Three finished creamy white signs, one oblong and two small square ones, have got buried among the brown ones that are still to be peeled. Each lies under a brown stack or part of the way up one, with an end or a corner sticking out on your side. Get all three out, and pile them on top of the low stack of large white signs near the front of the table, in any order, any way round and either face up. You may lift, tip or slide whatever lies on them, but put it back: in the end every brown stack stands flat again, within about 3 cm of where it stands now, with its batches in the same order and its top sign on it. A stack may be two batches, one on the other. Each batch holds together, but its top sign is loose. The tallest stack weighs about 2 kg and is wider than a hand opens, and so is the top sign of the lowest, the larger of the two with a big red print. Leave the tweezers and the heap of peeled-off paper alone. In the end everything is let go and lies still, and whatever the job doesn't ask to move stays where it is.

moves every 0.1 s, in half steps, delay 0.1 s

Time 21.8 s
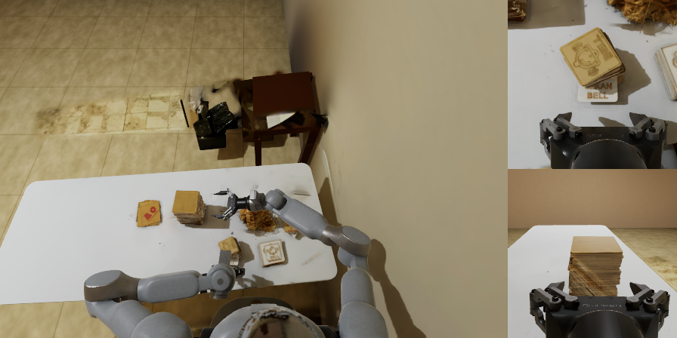C561 R455782366405529510511501599101e589729303 L477802303502596528600500493092e386720270

hold
hold
hold
R497498492500498502500e498504498
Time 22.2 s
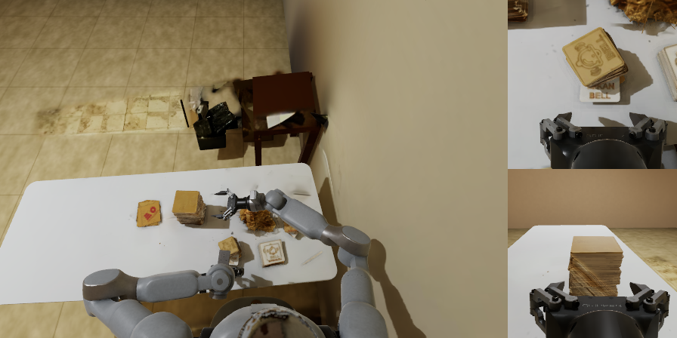C561 R455782366405529510511501599101e589730302 L476802302502596528600500493092e385719271

R488496466502490502500e495516489
R479492435502482502500e493532475
R476484411501476506500e490548463
R481478399501472506500e488558450
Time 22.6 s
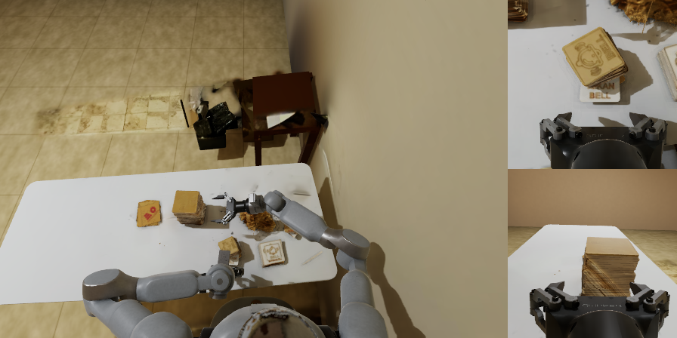C561 R453781358404528501501499600101e588734299 L476802302502596528600500493092e385719271

R497484401504472504500e487564440
R512486411504476502500e486564432
R531500423504480496500e487564424
R549510437505484493500e485560418
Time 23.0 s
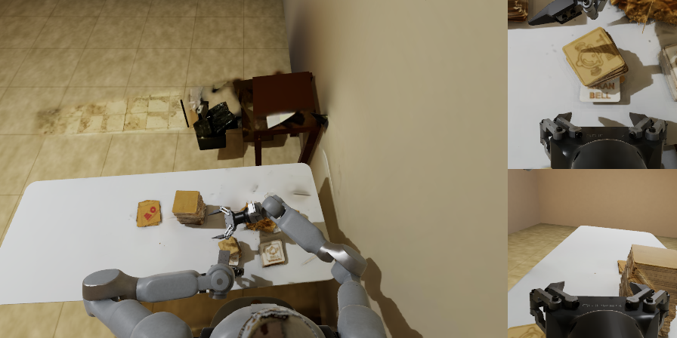C561 R455781336407531481478495598101e586747286 L476802302502596528600500493092e385719271

R564520451501490490500e486554416
R573530464499496488500e487548418
R576536472498500486500e489538424
R569534478495504487500e489530434
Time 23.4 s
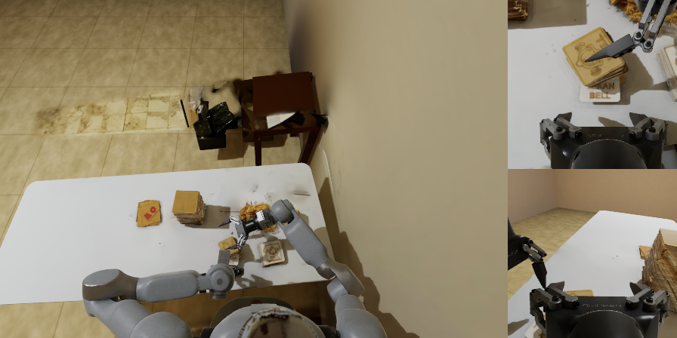C561 R471788327412541476472497596101e583756271 L476802302502596528600500493092e385719271

R556528482495504489500e492522449
R534518488497502494500e495512469
R511504495e497504488
hold
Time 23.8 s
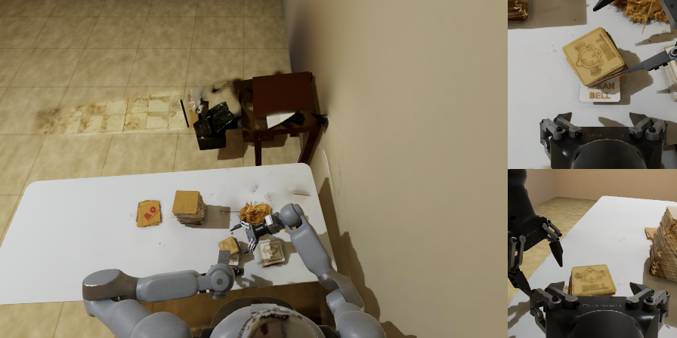C561 R479792325414545477474500597101e582759264 L476802302502596528600500493092e385719271

hold
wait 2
R487518490500494498500e501496512
R472554477501484494500e506484539
R473568475501482492500e507480547
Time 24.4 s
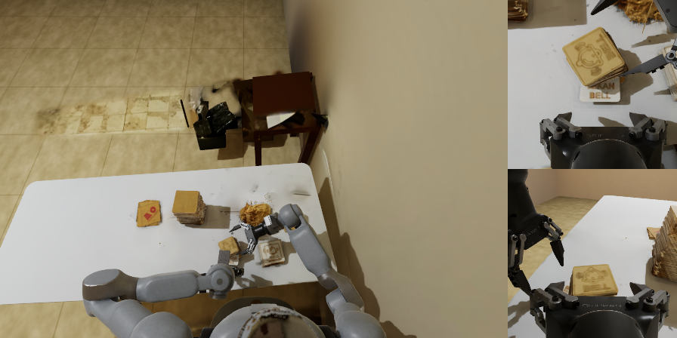C561 R476794323415545474471500596101e582759265 L476802302502596528600500493092e385719271

R491544487501490494500e505488527
R504514498
R504502504
hold
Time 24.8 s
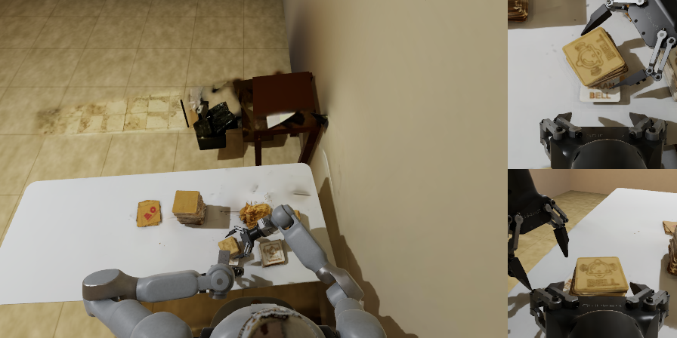C561 R474801321418548469465500594101e583757270 L476802302502596528600500493092e385719271

hold
hold
hold
R500500500500500500460
R500500500500500500460
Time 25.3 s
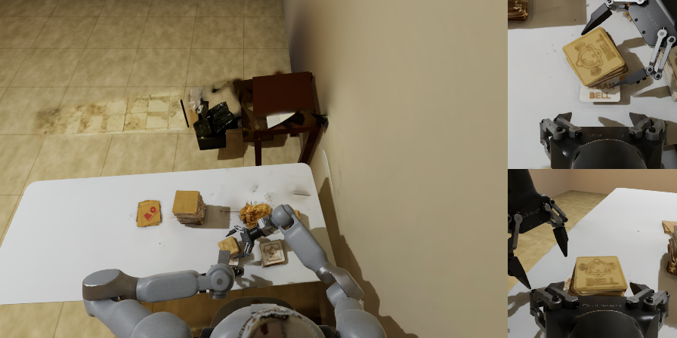C561 R474801321418548469465500594096e583757270 L476802302502596528600500493092e385719271

R500500500500500500460
R500502500500500500460
R500500500500500500460
R500500500500500500460
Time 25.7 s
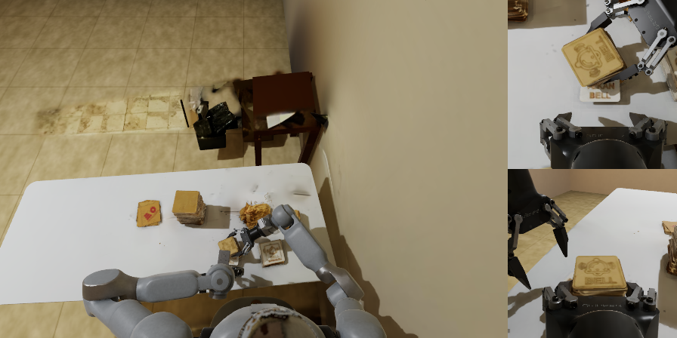C561 R474801321418548469465500594079e583757270 L476802302502596528600500493092e385719271

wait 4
R500494502
R500486502
R499486508e525482525
R496486514e528476535
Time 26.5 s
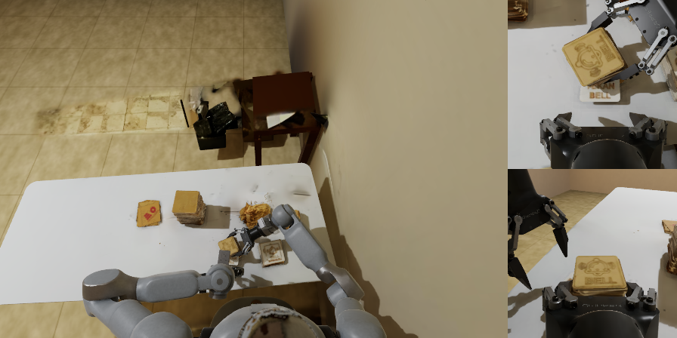C561 R474800321418548469465501594079e583756271 L476802302502596528600500493092e385719271

R500494516
R496492514
R492490513e515480530
R490488513e520474537
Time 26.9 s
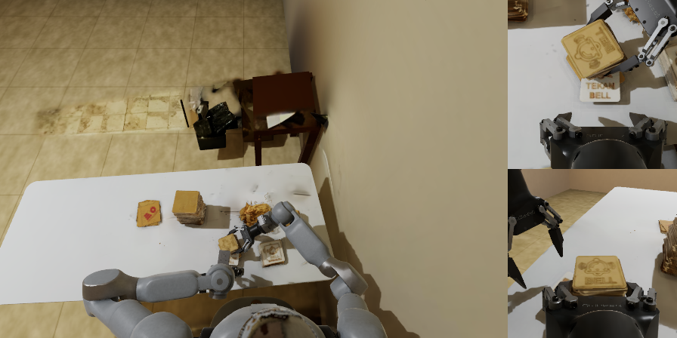C561 R473799324417547469465501594079e587753276 L476802302502596528600500493092e385719271

R501496508
R500496502
R498494500
R496494500
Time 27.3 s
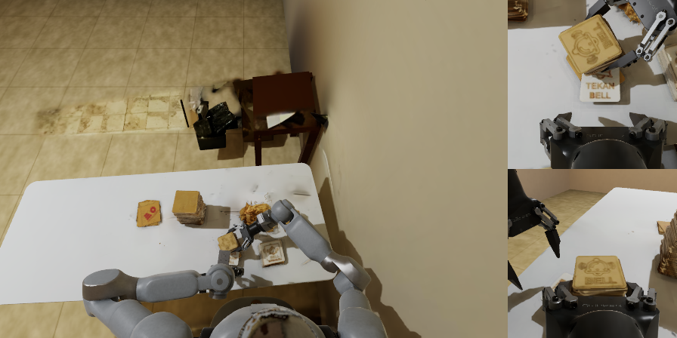C561 R474799325418548469465500594079e589750280 L476802302502596528600500493092e385719271

R496492500
R496492500
R498494502
R498496502
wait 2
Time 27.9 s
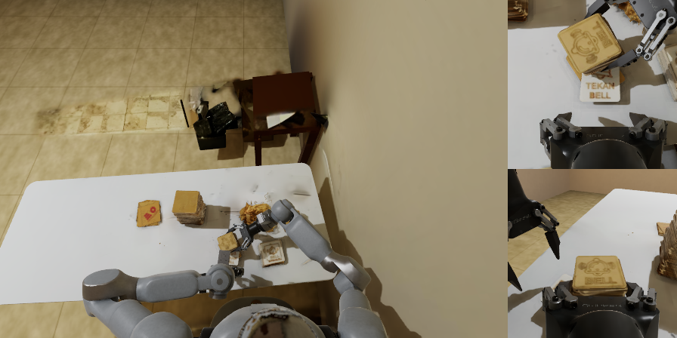C561 R473799326418548469465500594079e589750280 L476802302502596528600500493092e385719271

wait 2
L502508514
L503512527
L505512531
L505508527
L505508523e508494521
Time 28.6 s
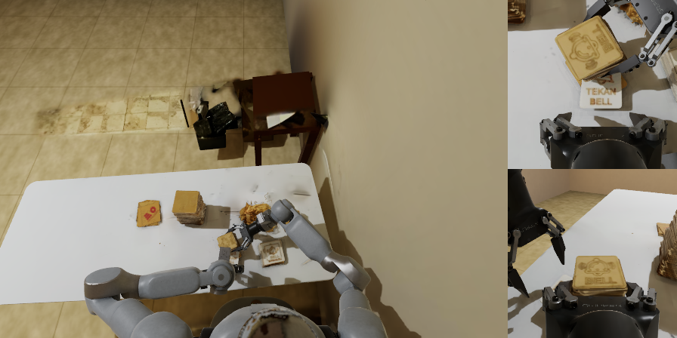C561 R473799326418548469465500594079e589750280 L476805306501596528600500493092e386719272

L504508517e507490523
L501512508
L502512504
L504512504
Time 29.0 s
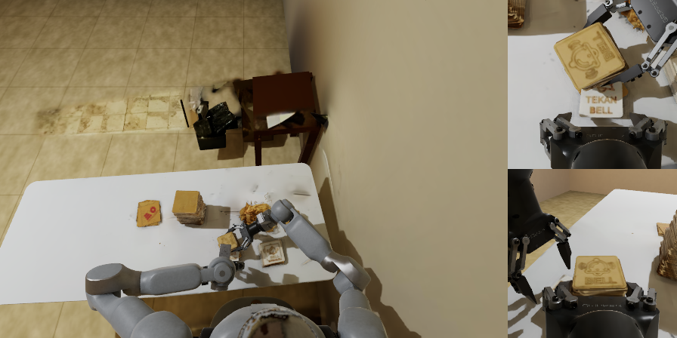C561 R473799326418548469465500594079e589750280 L477807309502596528600500493092e387718275

L504512504
L504508502e506494517
L502504500e504492515
hold
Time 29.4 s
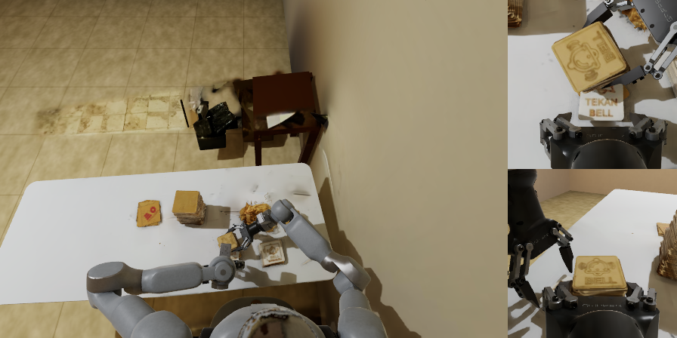C561 R473799326418548469465500594079e589750280 L477808310502596528600500493092e387717276

hold
hold
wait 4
L500500500500500502460
L500500500500500502460
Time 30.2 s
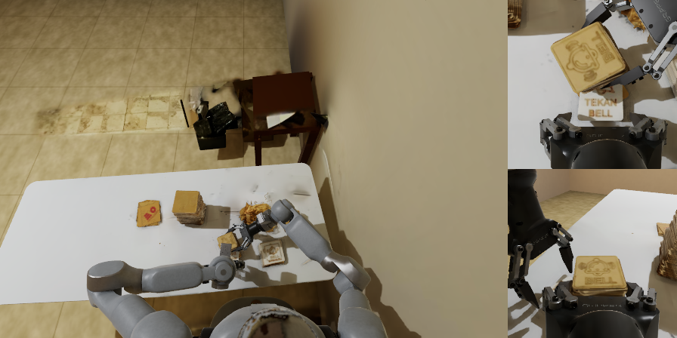C561 R473799326418548469465500594079e589750280 L477808310502596528600500493082e387717277

L500500500500500500460
L498500500500500500460
L498500500500500500460
L498500500500500500460
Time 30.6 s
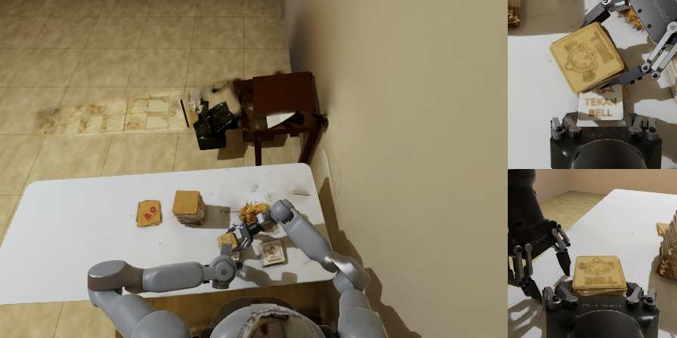C561 R473799326418548469465500594079e589750280 L477808310502596528600500493072e388717277

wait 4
L498496498
L498492496
L490494481
L479496469
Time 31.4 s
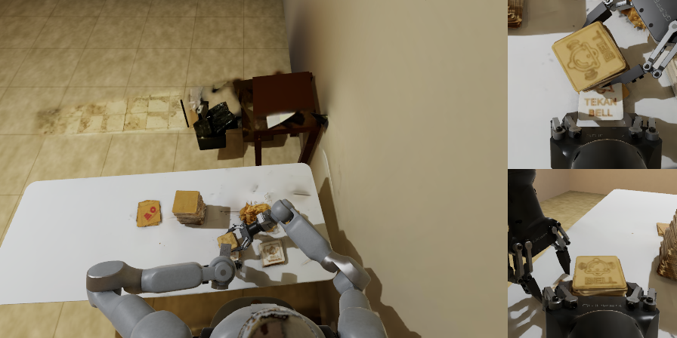C561 R473799326418548469465500594079e589750280 L476808309501596528600501493072e386716276

L465500454
L458498447e464464462
L463498451
L462496459
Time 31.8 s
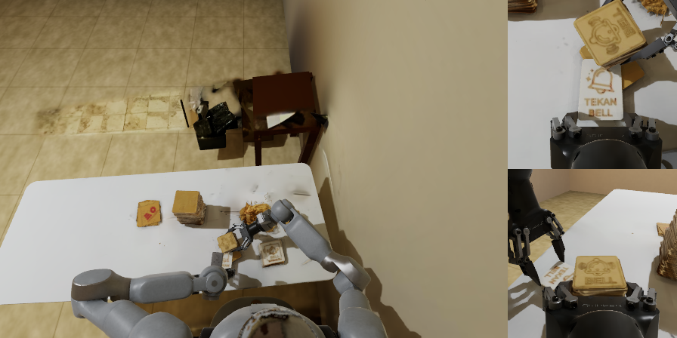C561 R473799326418548469465500594079e589750280 L468808301501596528600501493072e380710269

L452494464
L444494461
L450460480
L452428498
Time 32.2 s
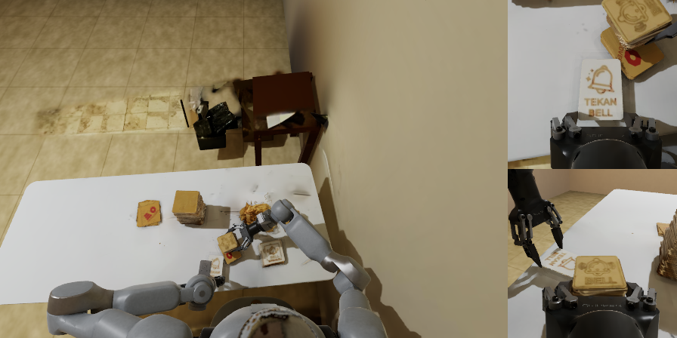C561 R473799326418548469465500594079e589750280 L456805293501596527600501493072e372699258

L473412523
L492416533
L503450527
L502480518
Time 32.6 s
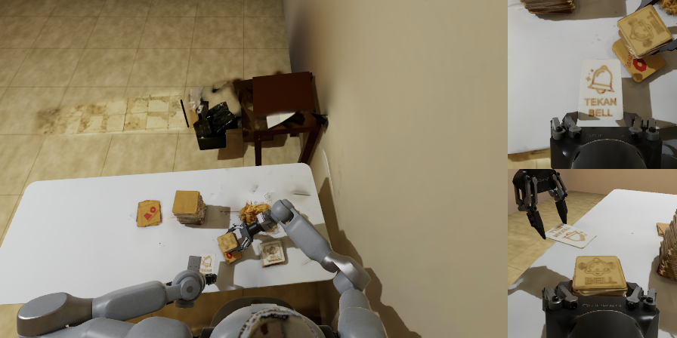C561 R473799326418548469465500594079e589750280 L452791296501596527600500493072e369688251

L501494506
L503494508
L503494508
L503494508
L503496506
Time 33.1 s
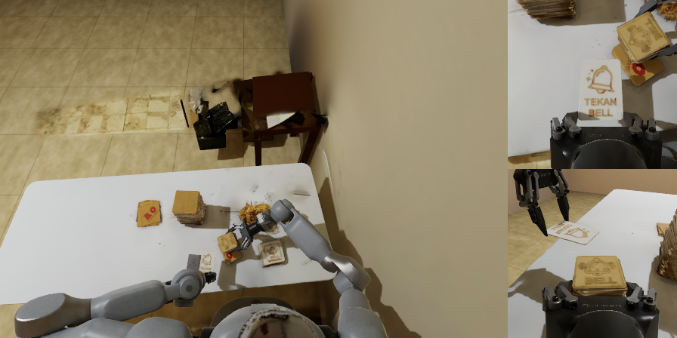C561 R473799326418548469465500594079e589750280 L452791296501596527600501493072e368688250

L502498504
hold
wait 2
R499504490e488516481
R503518474e462542443
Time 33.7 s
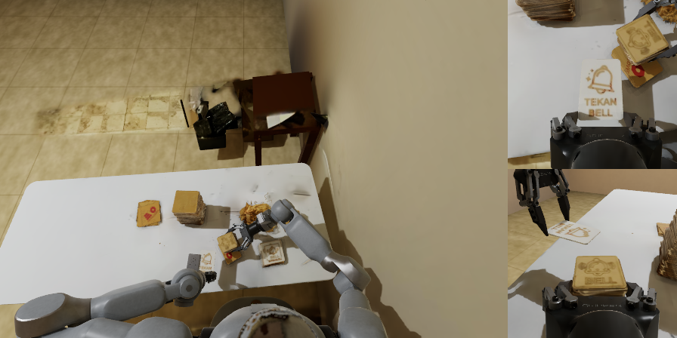C561 R474799326418549469465500594079e587752277 L452790297502596528600500493072e368688250

R506522468e455546432
R500512480e475526459
hold
hold
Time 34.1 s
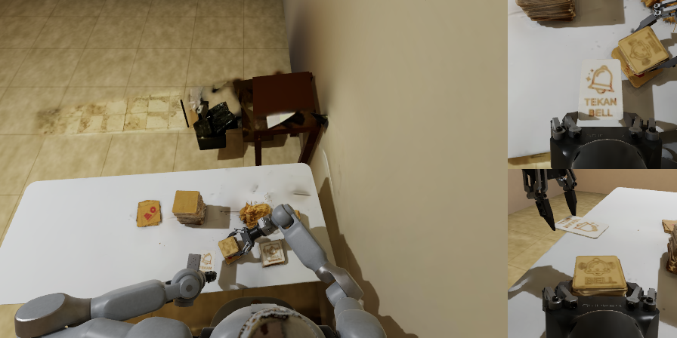C561 R474802322418548469465500594079e582757270 L452790297502596528600500493072e368688250

hold
hold
R500500498500500500523
R500500500500500500523
R500500500500500500520
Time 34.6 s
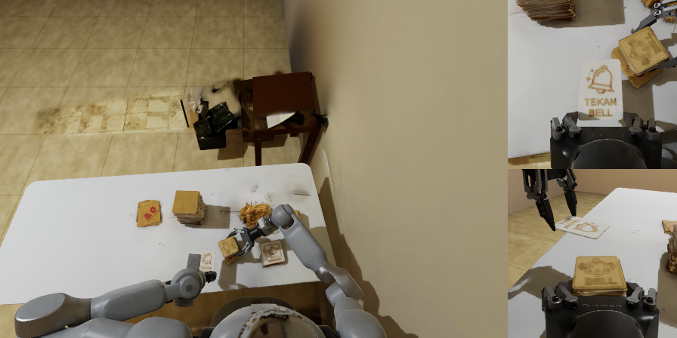C561 R474801322418548469465500594094e582757270 L452790297502596528600500493072e368688250

R502504498498500498507
R502504500
hold
hold
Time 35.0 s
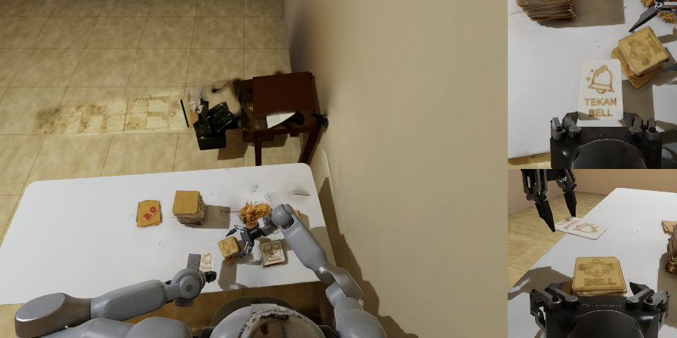C561 R474802322418548469465500594101e582757270 L452790297502596528600500493072e368688250

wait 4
R507482507500508502500e502508482
R533446526499522506500e504520446
R564420542499534508500e505526420
R566434540501532506500e506520430
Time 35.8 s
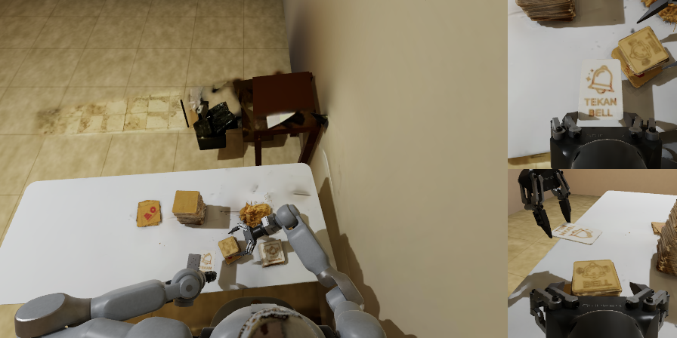C561 R478795325415546477474501597101e582759265 L452790297502596528600500493072e368688250

R534466518502516502500e504510464
R510490501
hold
hold
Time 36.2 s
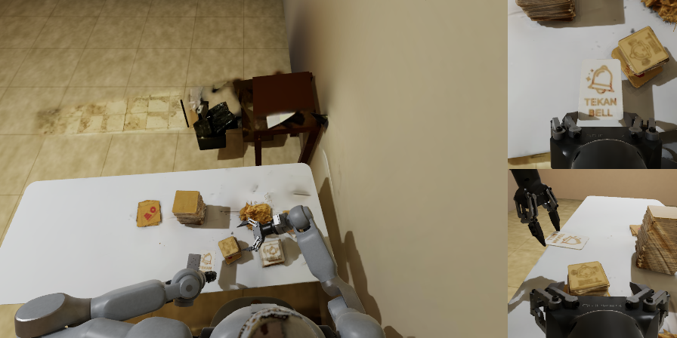C561 R485789329412545486484500599101e583761257 L452790297502596528600500493072e368688250

hold
R500500502e500500496
R495498507500506504500e501502492
R490496515501512506500e500504482
R488496521501518506500e501506474
R487490529501524508500e502506468
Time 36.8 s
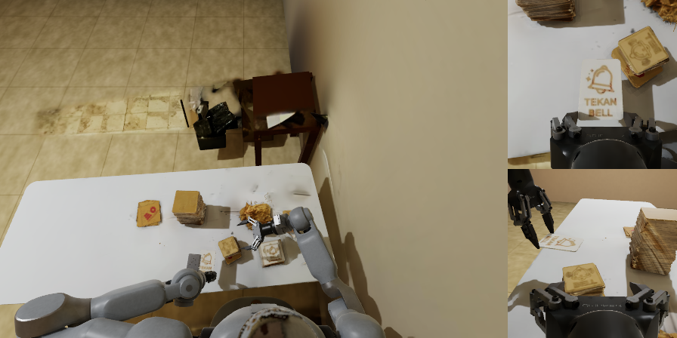C561 R484789331410543492491499600101e583761255 L452790297502596528600500493072e368688250

R488488533503530510500e503506460
R495488540503534510500e503506454
R503488543501536510500e502506452
R510486550501540512500e502504448
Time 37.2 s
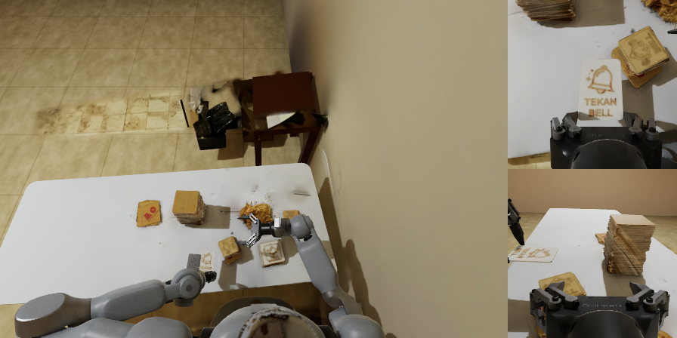C561 R482786341408536517517498599101e583763246 L452790297502596528600500493072e368688250

R522490551499544510500e503504442
R537496549497548508500e503502438
R549494546497548508500e503500436
R562500541495550506500e504496434
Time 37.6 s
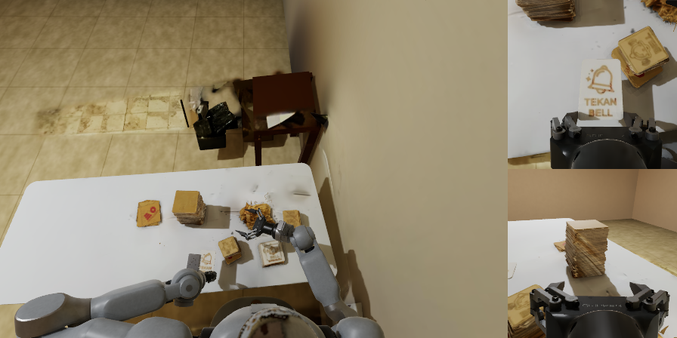C561 R488784351415530544546500589101e583763236 L452790297502596528600500493072e368688250

R574506537496550504500e504494434
R582510525494548501500e504492434
R592516519492550499500e503490436
R600516509492548499500e503488438
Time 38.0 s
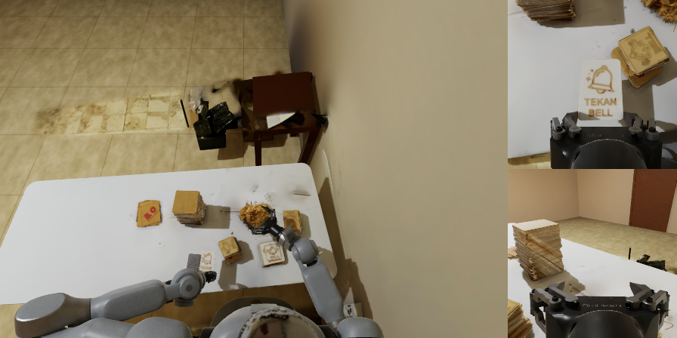C561 R507786360440532573578505562101e584762222 L452790297502596528600500493072e368688250

R601520497490546497500e503486440
R604522490491544495500e504484444
R599518481491540495500e504484448
R596520475489536493500e502484452
